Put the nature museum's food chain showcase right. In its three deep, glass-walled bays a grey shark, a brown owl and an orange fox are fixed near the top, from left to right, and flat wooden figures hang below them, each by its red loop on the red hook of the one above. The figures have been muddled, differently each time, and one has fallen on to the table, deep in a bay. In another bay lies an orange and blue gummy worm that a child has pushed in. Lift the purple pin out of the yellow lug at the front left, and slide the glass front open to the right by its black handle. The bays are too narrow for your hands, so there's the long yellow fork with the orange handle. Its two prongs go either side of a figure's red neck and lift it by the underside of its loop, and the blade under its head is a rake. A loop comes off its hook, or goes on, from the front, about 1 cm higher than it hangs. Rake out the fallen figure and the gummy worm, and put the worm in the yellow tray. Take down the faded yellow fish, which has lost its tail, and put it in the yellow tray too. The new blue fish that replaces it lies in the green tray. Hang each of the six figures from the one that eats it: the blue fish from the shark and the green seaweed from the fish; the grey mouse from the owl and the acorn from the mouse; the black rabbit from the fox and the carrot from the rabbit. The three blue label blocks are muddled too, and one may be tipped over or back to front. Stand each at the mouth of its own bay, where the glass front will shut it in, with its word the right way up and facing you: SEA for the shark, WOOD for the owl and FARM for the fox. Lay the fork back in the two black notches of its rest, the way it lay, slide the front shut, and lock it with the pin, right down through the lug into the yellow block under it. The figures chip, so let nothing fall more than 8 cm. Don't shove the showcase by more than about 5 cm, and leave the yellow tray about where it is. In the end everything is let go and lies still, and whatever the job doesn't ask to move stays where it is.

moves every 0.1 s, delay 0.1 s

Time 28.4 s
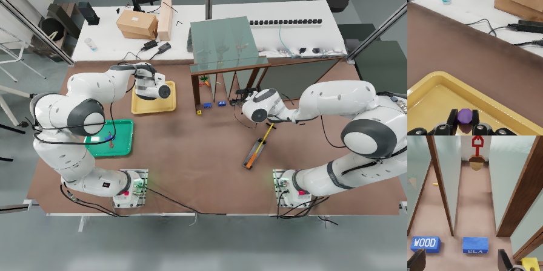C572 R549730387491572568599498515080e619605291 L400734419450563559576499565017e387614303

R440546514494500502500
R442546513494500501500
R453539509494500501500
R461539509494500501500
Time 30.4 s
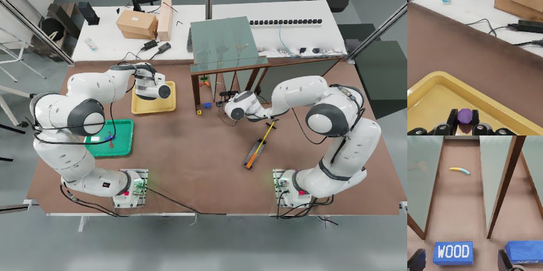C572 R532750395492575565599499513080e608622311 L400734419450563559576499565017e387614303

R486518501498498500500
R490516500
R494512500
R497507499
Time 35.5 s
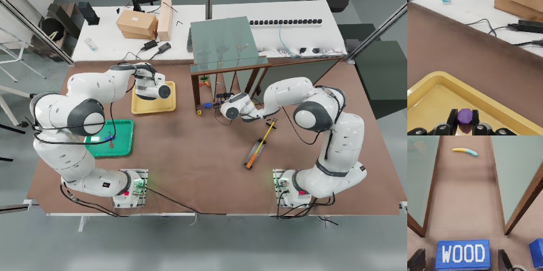C572 R528763398492578562599500512080e604633318 L400734419450563559576499565017e387614303

R502497499
R502497499
R502498498
R502499497
R502500497
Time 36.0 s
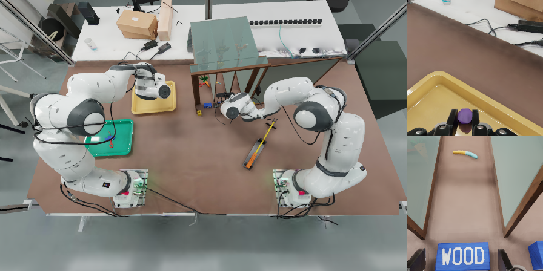C572 R528763399492578562599500512080e604632318 L400734419450563559576499565017e387614303

R502500497
R502500498
hold
hold
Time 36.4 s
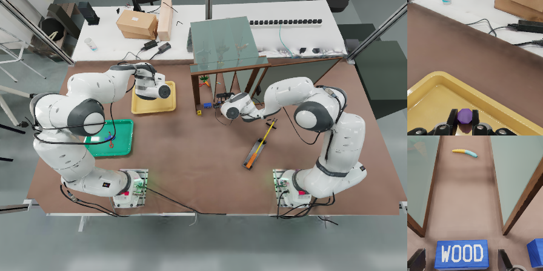C572 R528763398492578562599500512080e604632318 L400734419450563559576499565017e387614303

hold
hold
R500500500500500500460
R500500500500500500460
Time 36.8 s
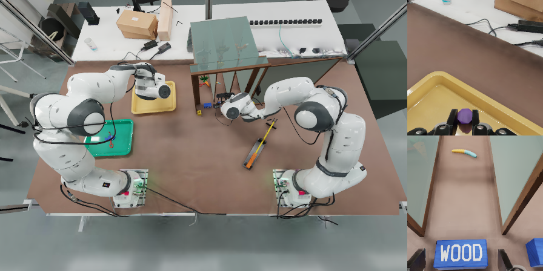C572 R528763398492578562599500512079e605632317 L400734419450563559576499565017e387614303

R500500500500500500460
R500500500500500500460
R500501500500500500460
R500501500500500500460
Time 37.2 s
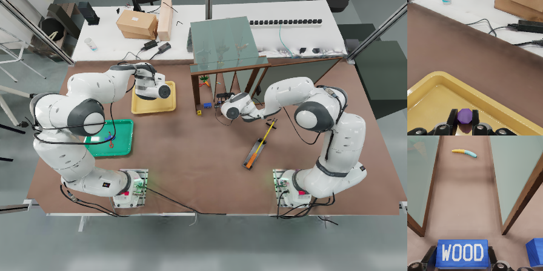C572 R528763398492578562599500512056e605632317 L400734419450563559576499565017e387614303

R500500500500500500460
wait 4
R500495500
R500489500501499500490
R499476498502498500490
R498464496502497500490
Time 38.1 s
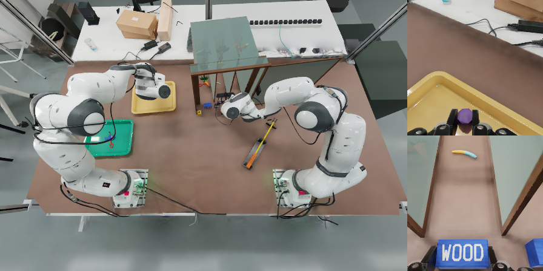C572 R528762398492578562599500512056e605631317 L400734419450563559576499565017e387614303

R490465483502498500490
R483471471
R481482468
R479491464
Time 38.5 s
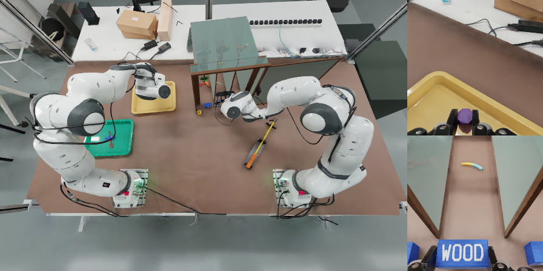C572 R525753394490577563599501515056e605626313 L400734419450563559576499565017e387614303

R478496464
R476498463
R482498473
R481497472
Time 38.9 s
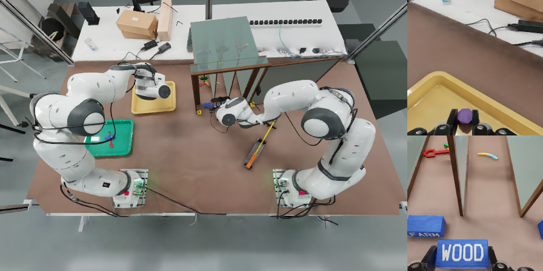C572 R517752381490578562599499517056e602623308 L400734419450563559576499565017e387614303

R480496471502502501490
R477496466502502501490
R481495474502502501490
R480495472502503501490
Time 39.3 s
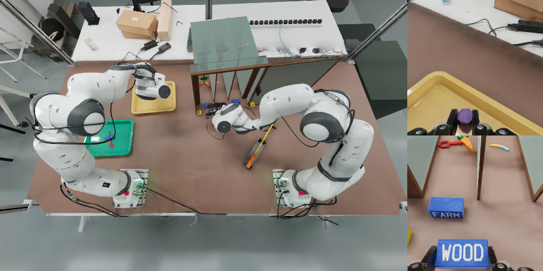C572 R511752373490578562599499517056e599623306 L400734419450563559576499565017e387614303

R478494471501503502490
R475495466501503502490
R480495474501503502490
R479496473502503501490
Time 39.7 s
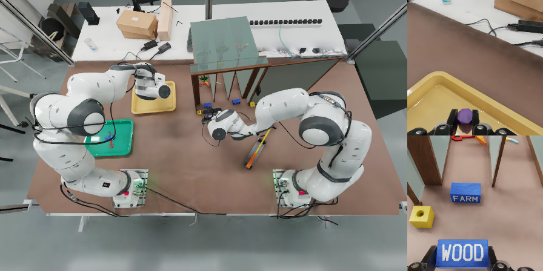C572 R505752363490578562599499517056e596623303 L400734419450563559576499565017e387614303

R478497471502503501490
R474497467501503502490
R478498474501502502490
R476499473501502502490
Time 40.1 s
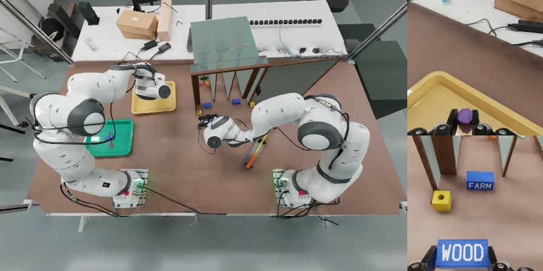C572 R499751352491577563599498517056e592623299 L400734419450563559576499565017e387614303

R474500472501503502490
R469500468500503502490
R472501475500503502490
R469502475500503503490
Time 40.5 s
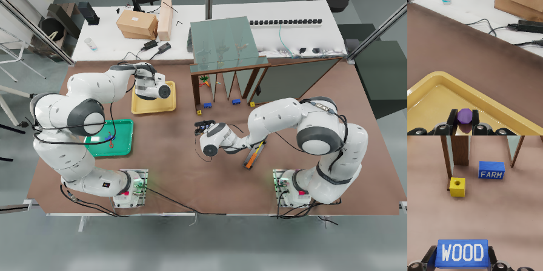C572 R495750343491577563598497517056e590623297 L400734419450563559576499565017e387614303

R467504474500503503490
R463506470500503503490
R468507476500504502490
R467510475500504502490
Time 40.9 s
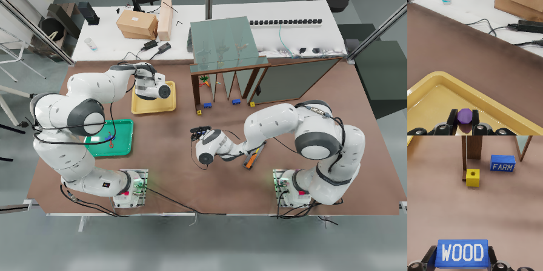C572 R488749333490576564598498518056e586624293 L400734419450563559576499565017e387614303

R467513477499504503490
R468514478499504503490
R473513485499504503490
R479518493499504502490
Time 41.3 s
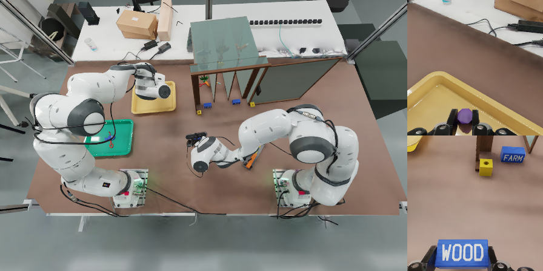C572 R482751325490576564598498518056e582626291 L400734419450563559576499565017e387614303

R484521499499504502490
R486523502499504502490
R487522503499503503490
R486520504500503503490
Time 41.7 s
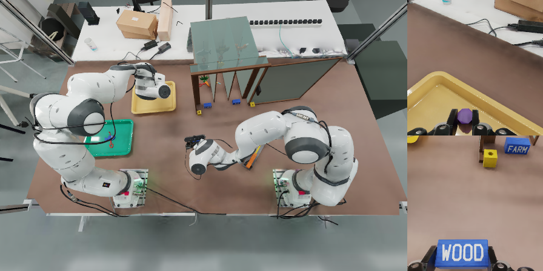C572 R482755323491577563598497517056e580629292 L400734419450563559576499565017e387614303

R485515505501503503490
R484513505501502504490
R484513505502502504490
R484514505502502504490
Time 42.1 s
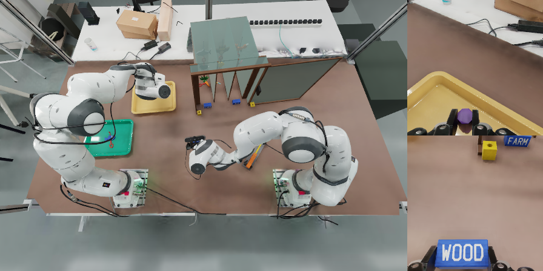C572 R482758323493578562599497516056e578631292 L400734419450563559576499565017e387614303

R484514506502501504490
R484511506502501504490
R483509506502501504490
R483507507502501504490
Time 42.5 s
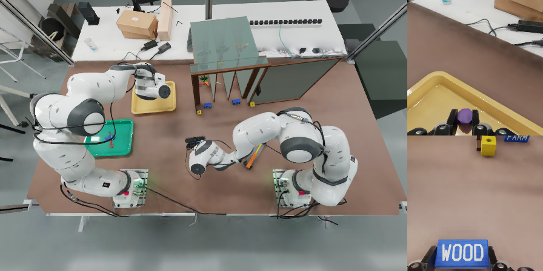C572 R482760323493578562599496515056e577632293 L400734419450563559576499565017e387614303

R483506506502501504490
R483506506502501504490
R484506506502501504490
R486506505502500504490
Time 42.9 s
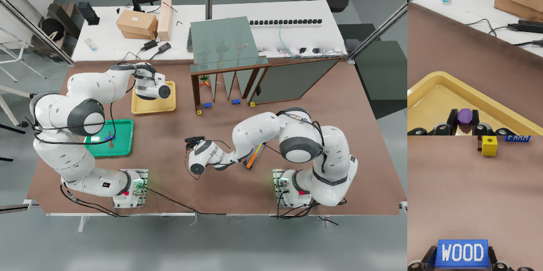C572 R481760323493578562599498515056e577633293 L400734419450563559576499565017e387614303

R490505504
R495502502
R498499501
R500498499
